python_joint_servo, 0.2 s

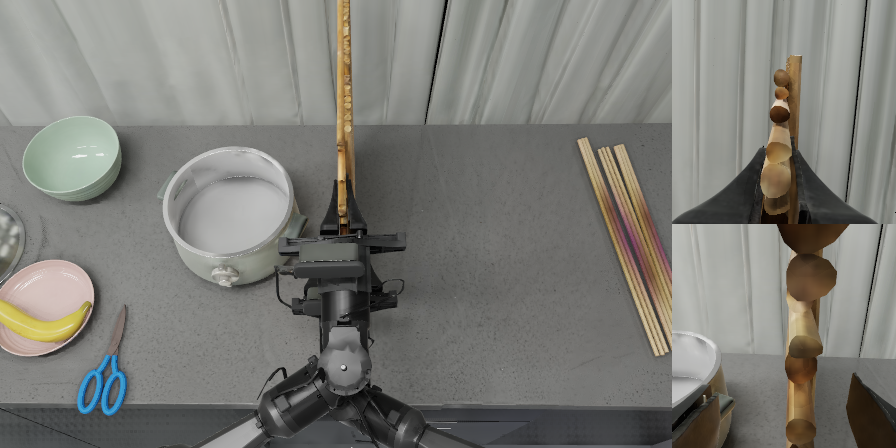R joints 59 98 -75 81 -58 -69, 379 3 225, 100 4 -8, 4 -100 2, 65. L joints -59 100 -107 -79 -57 91, 387 -1 410, 98 2 22, 2 -100 0, 9. Camera 1 -8 1011, 49 2 -87, 0 -100 -3
right.servo_j([1.029, 1.709, -1.308, 1.409, -1.013, -1.196])
right.gripper.move(0.065)
left.servo_j([-1.022, 1.749, -1.868, -1.381, -0.996, 1.593])
left.gripper.move(0.009)

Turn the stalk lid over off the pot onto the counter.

right.servo_j([1.029, 1.709, -1.307, 1.409, -1.015, -1.197])
left.servo_j([-1.019, 1.748, -1.870, -1.386, -1.001, 1.613])
left.gripper.move(0.000)
